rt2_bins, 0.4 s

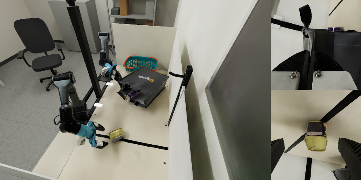R 239 -433 86, 52 27 -81, -55 83 -7, 92. L 221 7 195, 79 -58 -17, -30 -13 -94, 1. Camera 500 -743 839, -14 70 -70, 98 20 0

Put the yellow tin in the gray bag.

0 139 138 114 143 128 134 0 128 128 128 128 128 128 255
